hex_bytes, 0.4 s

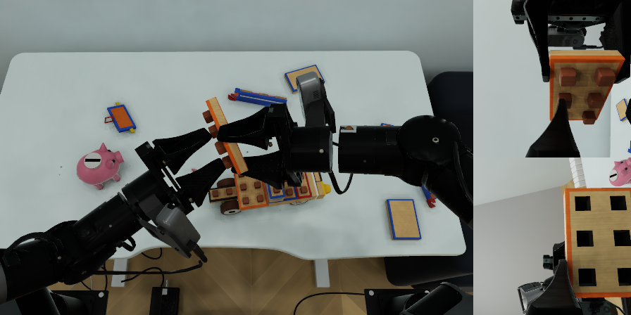R 2 439 205, -94 31 13, 27 93 -24, 63. L -34 467 211, 80 -6 60, 26 93 -25, 62. Camera 854, 1 92 40, 100 -1 0

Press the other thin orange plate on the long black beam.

80A7FF800800800800C6B7F280C7F5800800800654
